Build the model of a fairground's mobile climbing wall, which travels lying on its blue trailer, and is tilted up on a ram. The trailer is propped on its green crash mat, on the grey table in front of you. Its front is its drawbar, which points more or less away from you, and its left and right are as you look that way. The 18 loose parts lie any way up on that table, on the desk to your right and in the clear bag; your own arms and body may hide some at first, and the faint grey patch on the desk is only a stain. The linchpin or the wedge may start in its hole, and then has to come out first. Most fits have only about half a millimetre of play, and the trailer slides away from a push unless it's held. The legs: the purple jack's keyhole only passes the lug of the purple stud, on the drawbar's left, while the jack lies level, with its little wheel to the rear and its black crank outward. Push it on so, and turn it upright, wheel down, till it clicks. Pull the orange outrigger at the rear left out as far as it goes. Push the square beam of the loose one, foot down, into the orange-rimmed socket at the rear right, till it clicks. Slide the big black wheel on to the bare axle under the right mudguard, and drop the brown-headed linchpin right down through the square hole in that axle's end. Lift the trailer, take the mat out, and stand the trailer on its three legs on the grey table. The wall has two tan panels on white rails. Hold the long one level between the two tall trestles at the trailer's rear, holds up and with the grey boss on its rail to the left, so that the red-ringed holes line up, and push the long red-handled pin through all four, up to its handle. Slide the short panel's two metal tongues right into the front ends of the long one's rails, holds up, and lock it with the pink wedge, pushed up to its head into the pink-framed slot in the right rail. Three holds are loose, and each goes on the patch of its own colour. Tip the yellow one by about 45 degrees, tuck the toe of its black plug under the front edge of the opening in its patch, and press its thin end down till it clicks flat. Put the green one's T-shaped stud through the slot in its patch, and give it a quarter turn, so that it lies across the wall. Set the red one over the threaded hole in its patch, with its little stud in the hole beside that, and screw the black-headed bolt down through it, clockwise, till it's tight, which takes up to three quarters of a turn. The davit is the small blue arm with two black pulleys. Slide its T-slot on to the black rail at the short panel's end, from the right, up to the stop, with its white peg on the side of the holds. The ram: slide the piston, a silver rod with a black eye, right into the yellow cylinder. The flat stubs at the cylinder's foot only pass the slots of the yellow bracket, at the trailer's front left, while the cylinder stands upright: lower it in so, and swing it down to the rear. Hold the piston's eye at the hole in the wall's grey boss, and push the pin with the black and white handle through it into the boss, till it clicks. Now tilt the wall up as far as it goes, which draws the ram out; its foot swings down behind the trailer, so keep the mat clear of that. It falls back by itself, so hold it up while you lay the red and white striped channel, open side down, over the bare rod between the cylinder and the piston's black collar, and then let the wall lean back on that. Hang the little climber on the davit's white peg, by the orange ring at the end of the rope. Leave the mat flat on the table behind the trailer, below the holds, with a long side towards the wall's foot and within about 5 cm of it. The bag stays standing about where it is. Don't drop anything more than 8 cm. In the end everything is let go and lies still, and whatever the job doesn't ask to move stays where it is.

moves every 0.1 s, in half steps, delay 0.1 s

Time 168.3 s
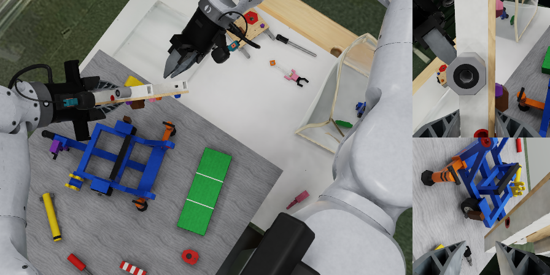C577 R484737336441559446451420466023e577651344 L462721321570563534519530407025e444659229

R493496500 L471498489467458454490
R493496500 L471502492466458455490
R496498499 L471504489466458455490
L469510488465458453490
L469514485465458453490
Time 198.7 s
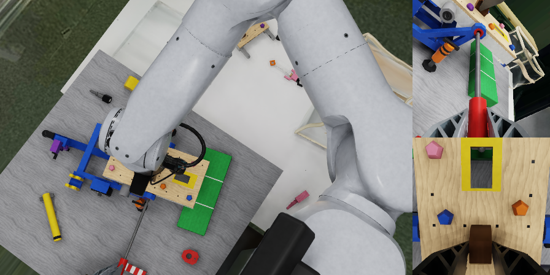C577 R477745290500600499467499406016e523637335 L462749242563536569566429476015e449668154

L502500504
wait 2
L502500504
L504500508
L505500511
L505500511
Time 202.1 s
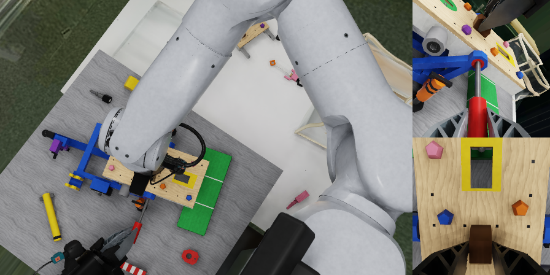C577 R477745290500600499467499406016e523637335 L469749260563536569566429476015e446673162

hold
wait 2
L502498511
L503496520500498500490
L502496521
L499496514
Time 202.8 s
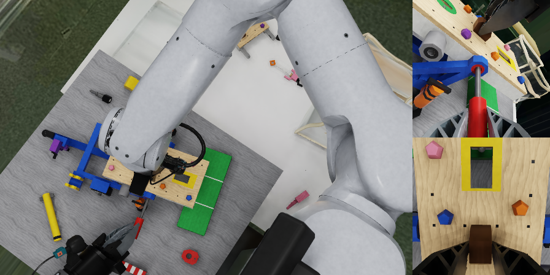C577 R477745290500600499467499406016e523637335 L470748263563536569566429477015e446674163

L499496512
L499496512
L499496512
L499498512
L501498513
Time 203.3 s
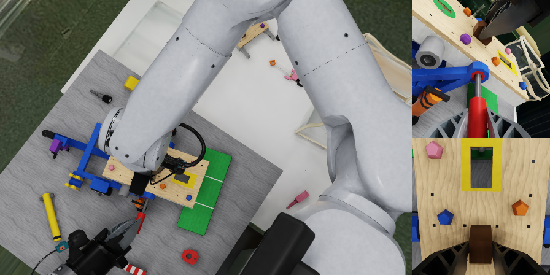C577 R477745290500600499467499406016e523637335 L471748264563536569566429477015e446674164

L501496513
L497496508
L496496505
L496496505
L496496505
L496496505
L496496505
L496496505
L496498502
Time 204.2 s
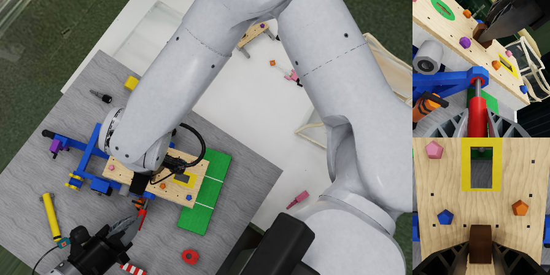C577 R477745290500600499467499406016e523637335 L471748266563536569566429477015e445675165

L496498502
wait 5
L499498504
L500500507
L502500511
L502500511
L503500510
L503500510
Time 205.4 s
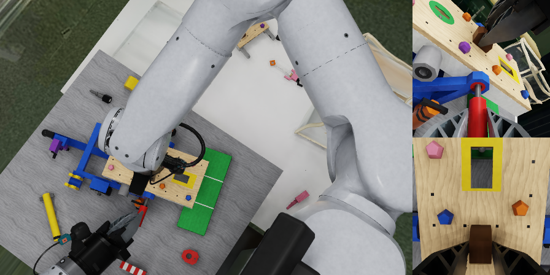C577 R477745290500600499467499406016e523637335 L472748268563535569566429476015e445676166

L503500510
L503500510
L501500506
hold
hold
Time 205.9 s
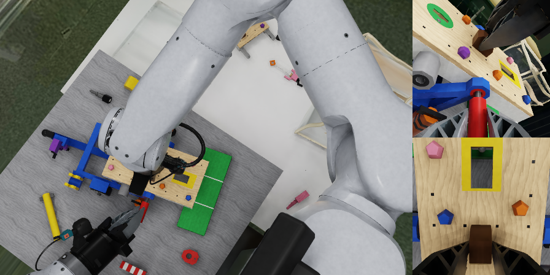C577 R477745290500600499467499406016e523637335 L472748270563535569566429476015e445676167

hold
L501500506
L503500510
L501500508
L501500508
L501500508
L500500507
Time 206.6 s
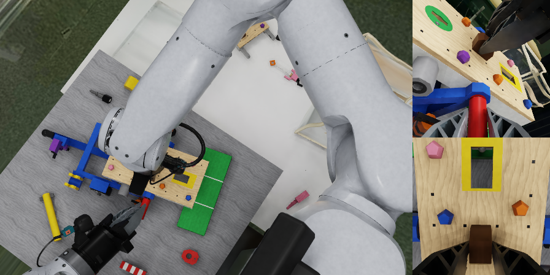C577 R477745290500600499467499406016e523637335 L473748272563536569566429476015e445677168

hold
hold
hold
hold
R501500498500500500514 L499500502502498501514
R501500498500500500512 L499500502502498501512
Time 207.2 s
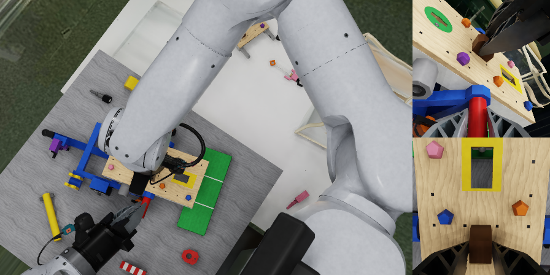C577 R477745290500600499467499406017e523637335 L472748273562535570567429477017e445677168

R500500500502500501509 L502502497500500500509
R494500505 L510508490
R493500507 L510508490
R491500509 L510508490
R491498509 L510508490
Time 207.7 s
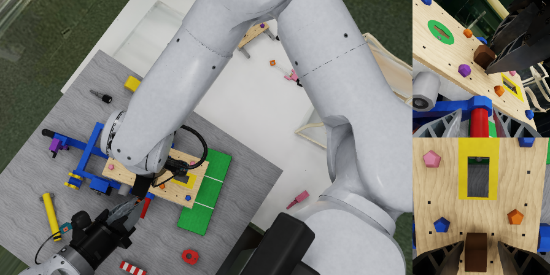C577 R478746289501600498468498405026e523638335 L472747274561535571567430476026e445677168

R491498509 L510508490
R491498509 L510508490
R491498509 L507504493
R491498509 L504502495
R493498507 L502502497
R495500504 L502502497
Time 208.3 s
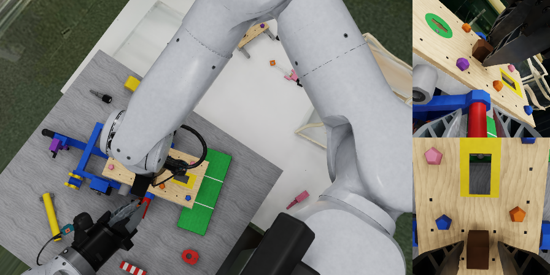C577 R478746290500600499467499406026e523637335 L472748273562535570567429476026e445677168

L502502497
L502502497
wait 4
R502484501 L495498494
R502468501 L489494487
R507456517496506505500 L478490479
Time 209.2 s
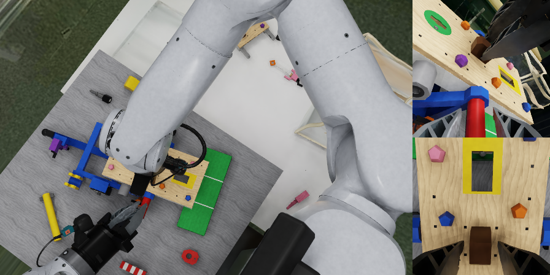C577 R478743290500600499467500406026e528636337 L472748271562535570566429476026e445676167

R515454533499514509500 L473486476
R538476577497532518500 L474488478
R558498611496546526500 L480490483
R573516627497552528500 L487496493
R572522622499550529500 L493498500
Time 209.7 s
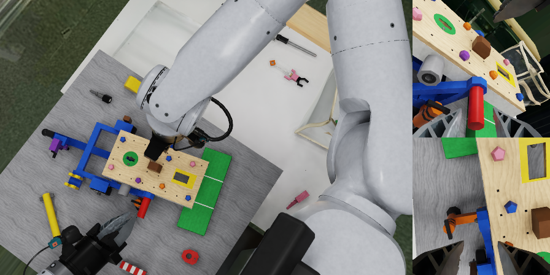C577 R485739308485599501447492415026e549635343 L468745266562535570566429477026e445673164

R573532617504544525506
R572542616508542523506
R570552612512536521505
R571560610514532518500
R571572606517526515500
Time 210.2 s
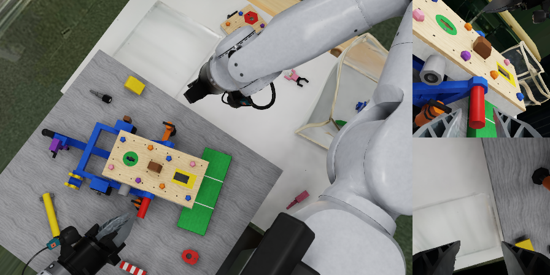C577 R501748339465592518425484435033e585646342 L467745266562535570566429477026e445673164

R570578605521520512500
R571586600523514506500
R570590598524510505500
R565594591524500500500
R564600586525496496500
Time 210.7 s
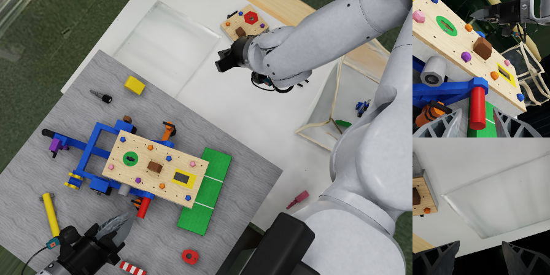C577 R515767367458580542419487444033e586651341 L467745266562535570567429477026e445673164

R555596577522494496500
R549592565519492494500
R539572548514494495500
R528556533510494497500
R515530516506498499500
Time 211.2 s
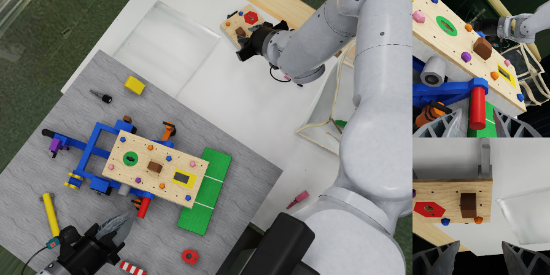C577 R527787385457572555421498439033e569663344 L467745266562535570567429477026e445673164

R507512500
R500502497
hold
hold
R496508502
R495516506
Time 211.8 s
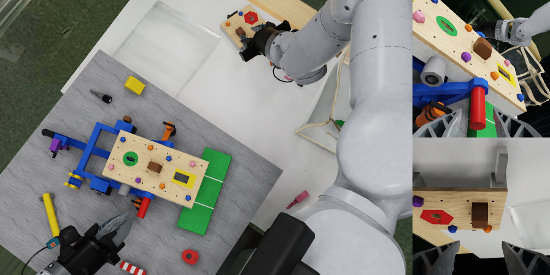C577 R528789387457571556421500439033e567667343 L467745266562535570567429477026e445673164

R493528510
R493536513
R491538513501500498500
R491534513
R490526507
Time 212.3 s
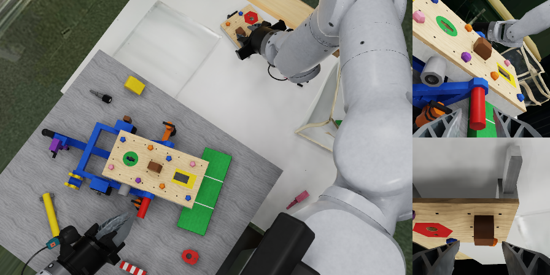C577 R526796391457570557420500439033e563673341 L467745266562535570567429477026e445673164

R494516505
R496510502
R497506500
R498504499
hold
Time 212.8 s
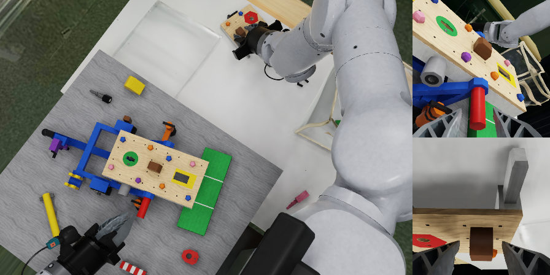C577 R525799392457571556421501439033e561677340 L467745266562535570567429477026e445673164

R500502500500500500467
R500502500500500500467
R498500499500500500481
R500500497500500500485
R500500497499500502485
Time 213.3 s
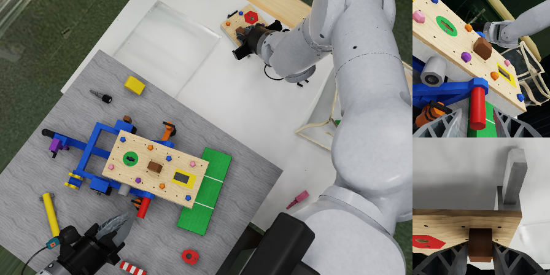C577 R525799392457570557421501439016e561677340 L467745266562535570567429477026e445673164

R500500500499500502485
hold
hold
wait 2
R503486500 L482508504507498510500
R503470500 L461514509513498519500
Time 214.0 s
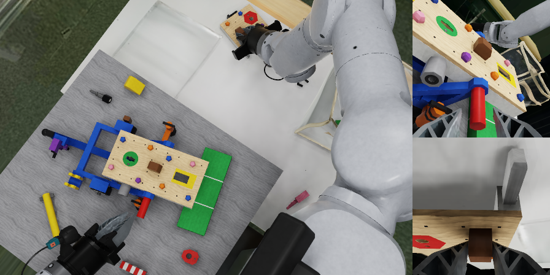C577 R525799391457571556421500439016e562675341 L466745267561535571569432475026e445674165

R492446501 L435524515522494531506
R481428499 L418530522529494538506
R438422480498498506490 L405538522532492545507
R404422462495494506490 L397540527535492550500
R381420453496492509490 L402540523532490545506
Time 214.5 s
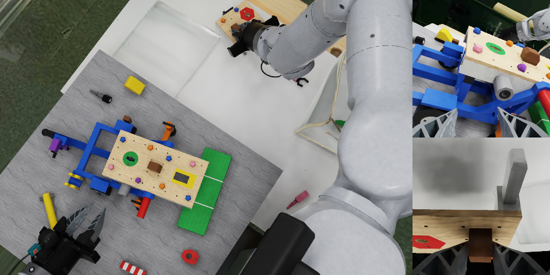C577 R518786387456572554422499438016e565664344 L447751272546534582587465466033e445677168

R379420452495492511490 L413538521528492540500e513550539
R383422447494492508490 L435530515522494531500e514546535
R384422446497492508490 L452522512518494520500
R380424438496488509490 L476514505507498510500
R383426430496486509490 L493506503
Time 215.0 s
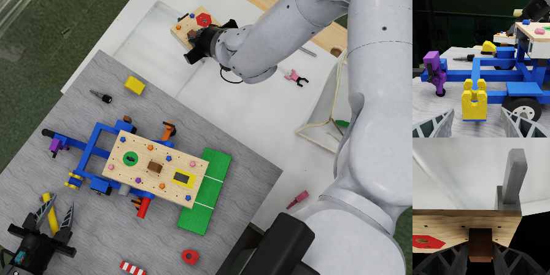C577 R488767372448572547427491432016e560653346 L428758276532527591594500467038e447686177

R388428426498488506490e451464499
R390430420496486505490e442466498
R389432415496482505490
R392434414499484504490
R399440405500482503490
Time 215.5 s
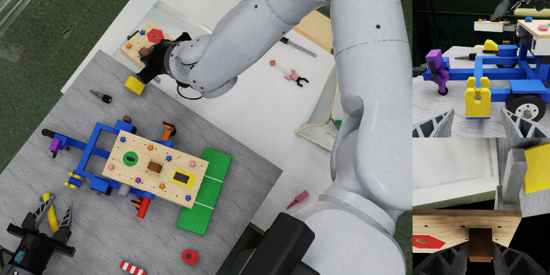C577 R465752355442571539434487426016e549646345 L428759276532527591594500467038e447687177

R404446394500480503490
R412454387502478501490
R415460382503476500490
R427474376507474497490
R435488371510472497490
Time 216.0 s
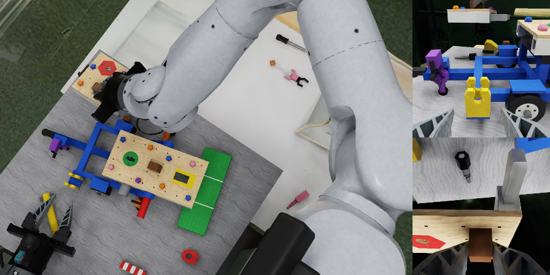C577 R444742329436571530447488416016e532643340 L428759276532527591594500467038e447687177

R451508373511472495490
R464520380512474497490
R476522406510480497490
R481516427507484497490
R489506465506492499490e472498474
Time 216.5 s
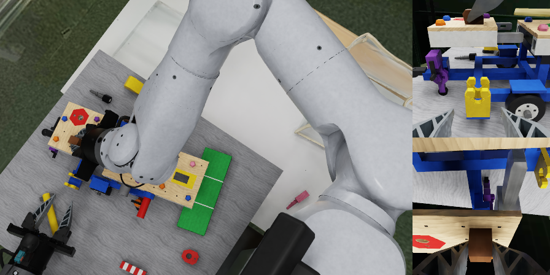C577 R435744303434571523464498407016e515645330 L428759276532527591594500467038e447687177

R495500484
R497498500
R496496502
R497496500
R497496500
R497496500
R497496500
R497496500
hold
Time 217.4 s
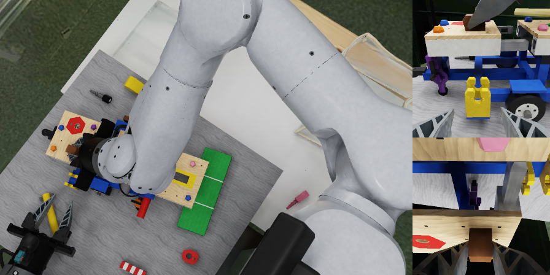C577 R434745299433571523467499406016e512645327 L428759276532527591594500467038e447687178

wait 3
L503504510
L506506519
L512508531503502500500
L513512537
L512510531
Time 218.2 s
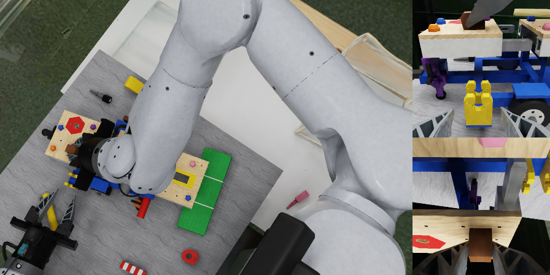C577 R434745299433571523467499406016e512644327 L430760281533527591594500466038e447688181

L508506520
L503506510
L501504506
hold
hold
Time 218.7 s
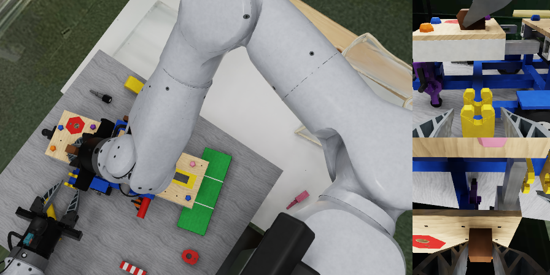C577 R434745299433571523467499406016e512644327 L431761285533526591594500466038e448690184

L500502500500500500462
L500502500500500500462
L500500500500500500475
L500500500500500500475
L500500500500500500475
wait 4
R503500500
R506502499
R506502499500502500490
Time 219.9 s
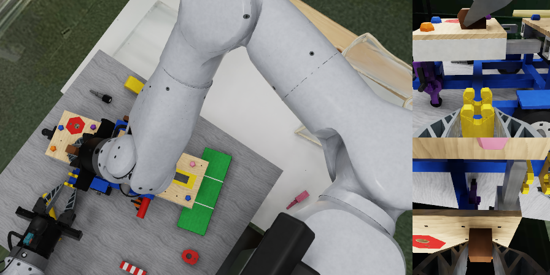C577 R434745299433571523467499406016e512644327 L431761285533526591594500465026e448690185

R506502499
R506504499501502498490
R504504498
R502502497
hold
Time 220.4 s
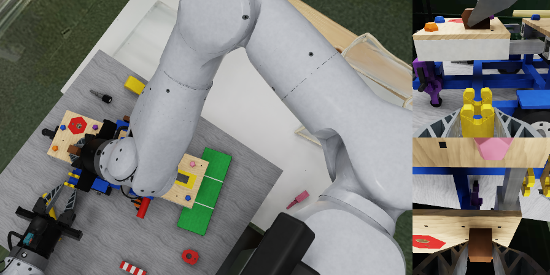C577 R435745299434571525466500406016e511644327 L431761285533526591594500465026e448690185

hold
R504502498
R505502496
R507502497
R504502498
R504502501
R504502501
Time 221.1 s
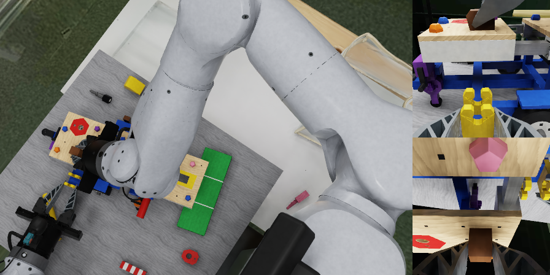C577 R436745299434571524466500406016e511644327 L431761285533526591594500465026e448690185

R506502499
R506502499
R506502499
R506502499
R507502497
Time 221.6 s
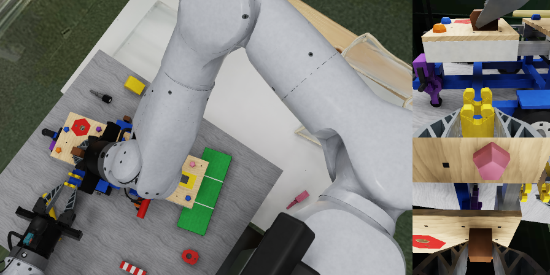C577 R437745298434571525466500406016e511644327 L431761285533526591594500465026e448690185

R506500499
hold
hold
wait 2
R506500499
R510500497
